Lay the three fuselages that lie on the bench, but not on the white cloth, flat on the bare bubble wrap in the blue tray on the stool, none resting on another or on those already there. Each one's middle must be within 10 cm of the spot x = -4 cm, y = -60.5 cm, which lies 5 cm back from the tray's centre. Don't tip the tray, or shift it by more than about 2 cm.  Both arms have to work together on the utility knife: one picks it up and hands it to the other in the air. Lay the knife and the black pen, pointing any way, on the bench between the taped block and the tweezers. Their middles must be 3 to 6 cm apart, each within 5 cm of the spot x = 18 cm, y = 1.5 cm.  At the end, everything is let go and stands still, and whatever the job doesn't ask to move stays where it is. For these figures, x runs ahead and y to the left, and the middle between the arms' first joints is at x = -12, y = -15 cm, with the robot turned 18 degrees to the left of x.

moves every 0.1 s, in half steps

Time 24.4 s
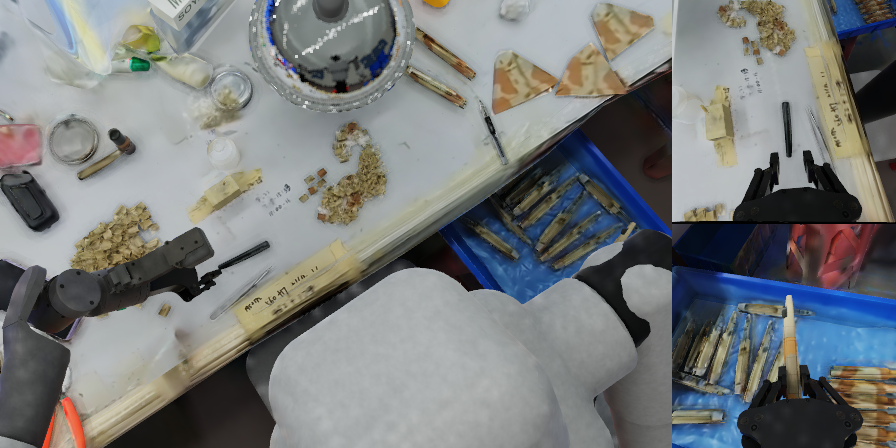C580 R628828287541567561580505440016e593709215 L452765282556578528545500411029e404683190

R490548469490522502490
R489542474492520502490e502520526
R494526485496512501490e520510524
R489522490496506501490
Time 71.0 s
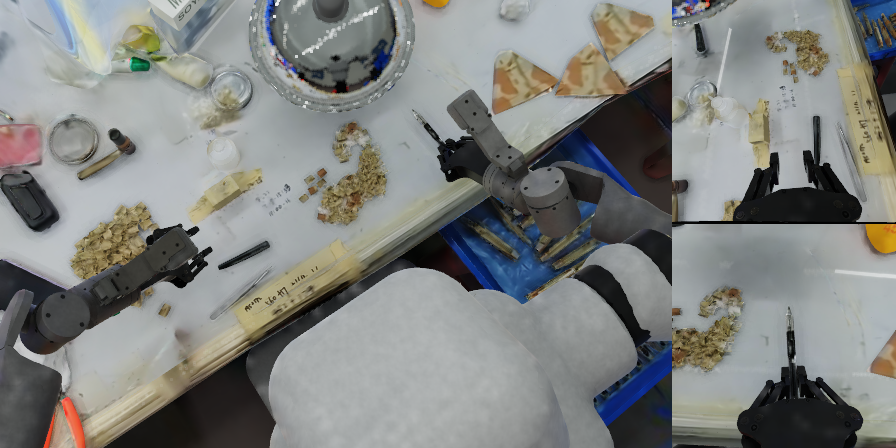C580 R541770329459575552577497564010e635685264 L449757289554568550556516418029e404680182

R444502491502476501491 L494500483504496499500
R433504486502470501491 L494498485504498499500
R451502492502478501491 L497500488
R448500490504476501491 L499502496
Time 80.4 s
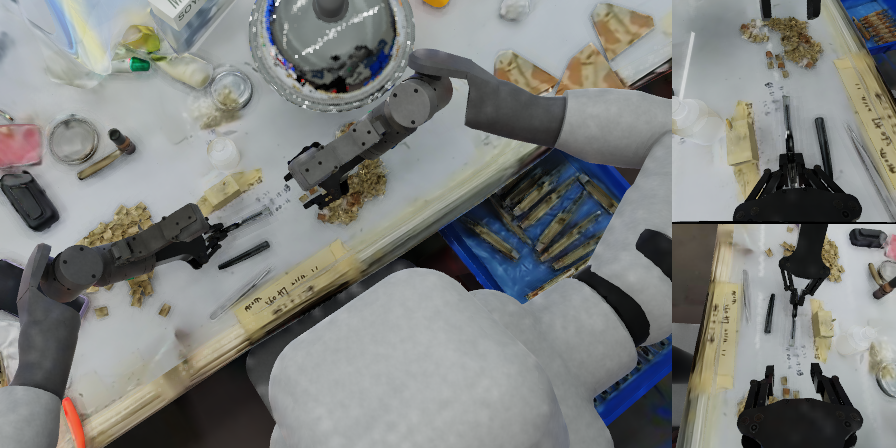C580 R484755306436571471443482580044e604699308 L454775296567567534544502410009e407693202

L492518492498500499492
R501502498 L494516493
R501502498 L497512495498502500492
L499512494
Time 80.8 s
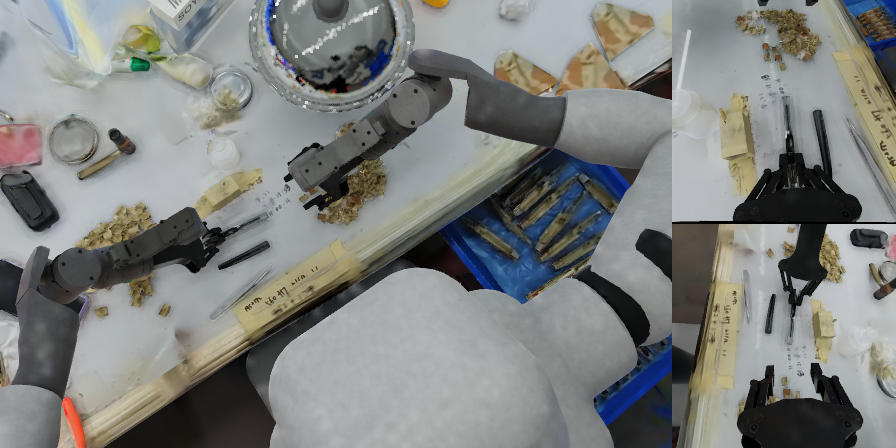C580 R484755306436571471443482580044e604699308 L453778295567567532543500410009e408694202

L499512496
L498512499
L500510498
L500506498500500500515
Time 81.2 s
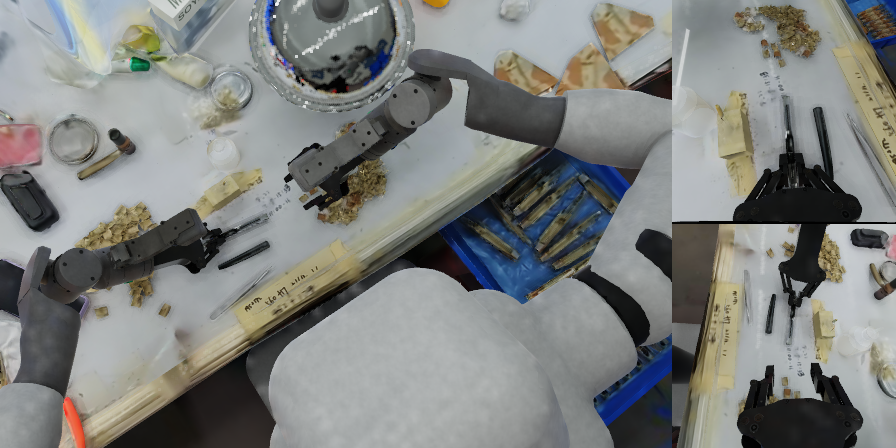C580 R484755306436571470443482580044e604699308 L453779295567567532543500410009e408695203

L500504498500500500515
L500504498500498500511
hold
hold
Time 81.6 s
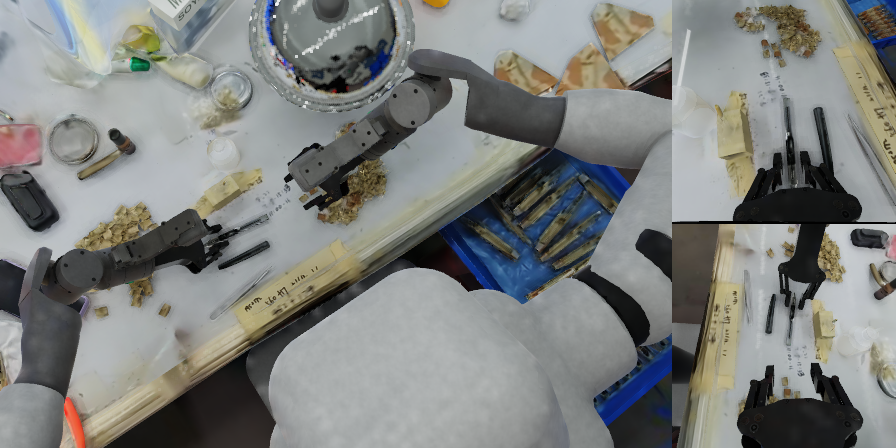C580 R484755306436571470443482580044e604699308 L453780295567567533543501410022e408695203

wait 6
L498486499
L496474499
L483454496
L473442490
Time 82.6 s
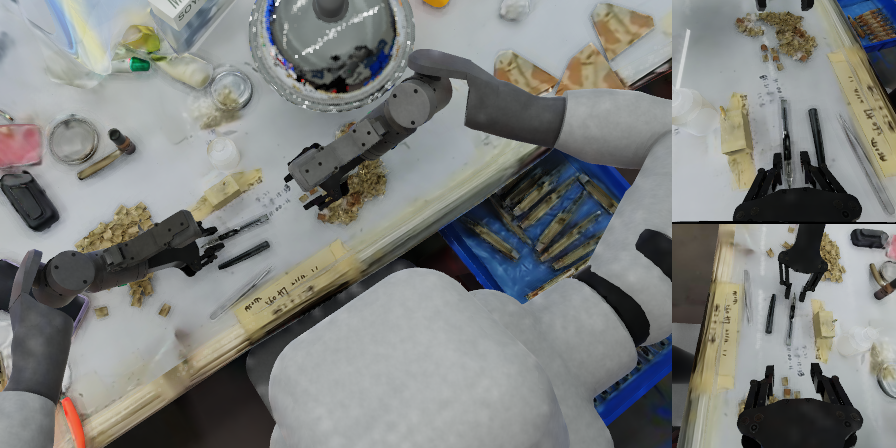C580 R484755306436571470443482580044e604699308 L451774293567567532543500410022e406692200

L462444487500500500515
L459450485500500500515
L465464490502500501522
L476476494502500501515
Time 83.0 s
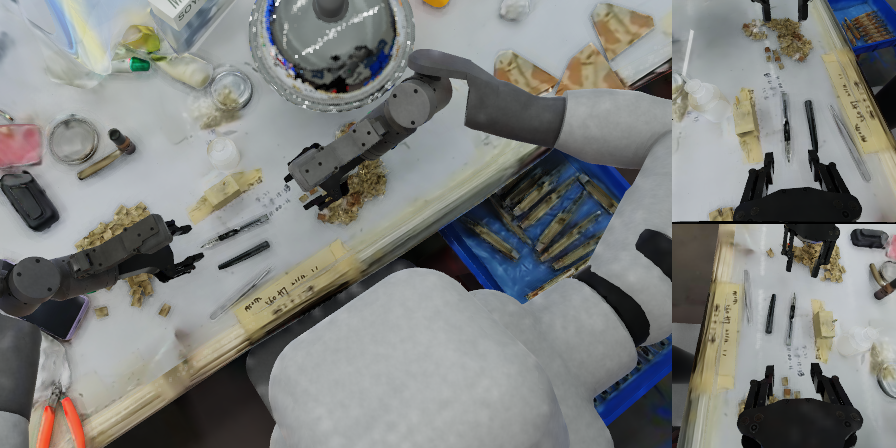C580 R484755306436571470443482580044e604699308 L444766290567567532543500410041e405687196

L489488499500500500508
L497494503
L499496502
L500496502
L500496502
L499498502
L499498502
L499498502
L499498502
L499498504
L499498504
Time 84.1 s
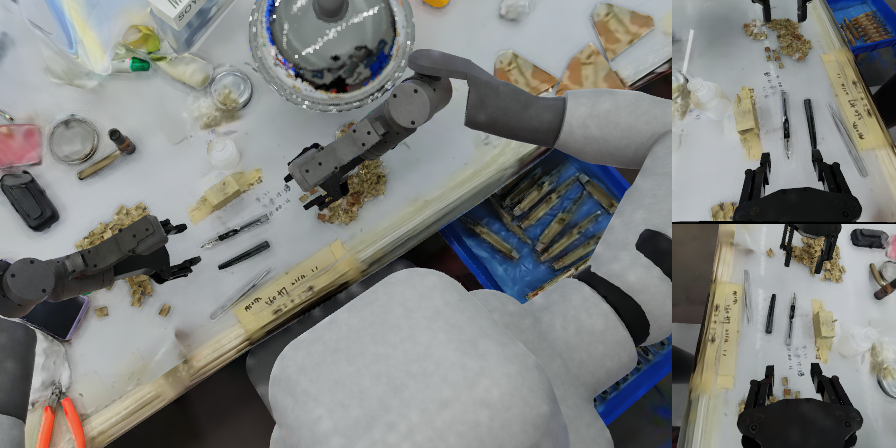C580 R484755306436571470443482580044e604699308 L443765289567567532543500410049e404686195

L500496502
L500496502
L501496504
L499498504
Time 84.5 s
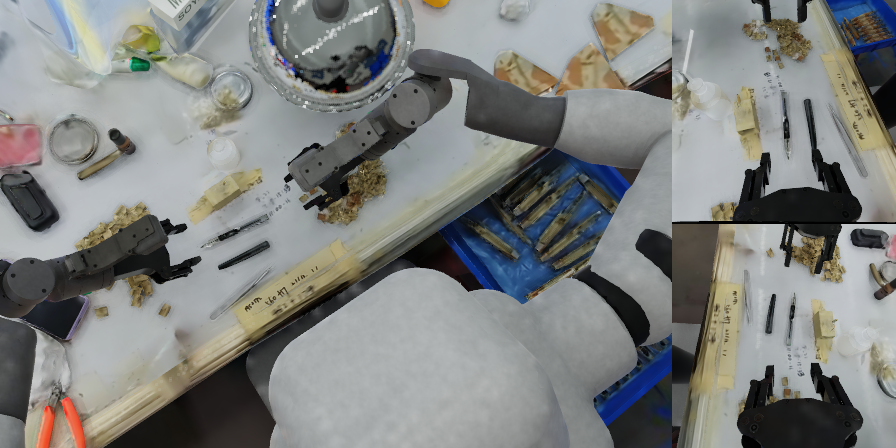C580 R484755306436571470443482580044e604699308 L443765289567567532543500410049e404686195

L499498502
hold
L500496502
L501496504
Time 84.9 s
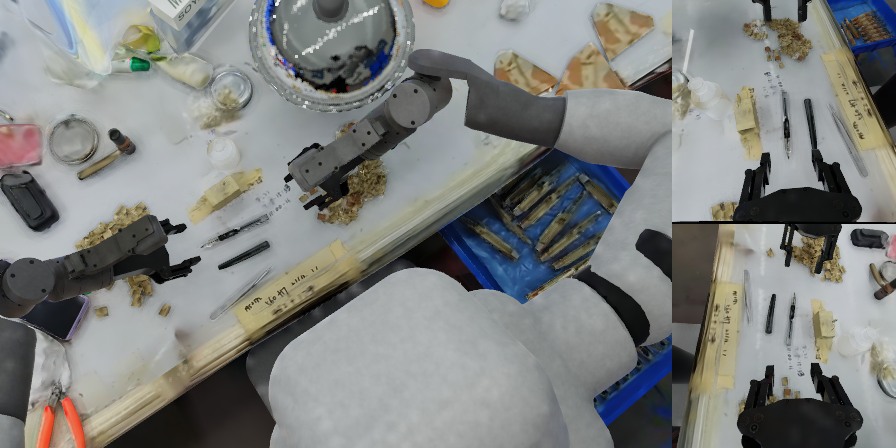C580 R484755306436571470443482580044e604699308 L443765289567567532544500410049e404686195

L501498504
hold
hold
hold
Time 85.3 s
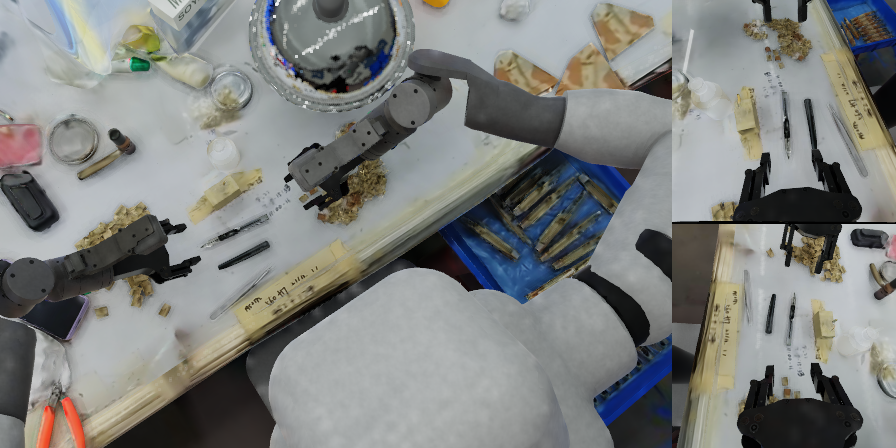C580 R484755306436571470443482580044e604699308 L443765289567567532543500410049e404686195

done
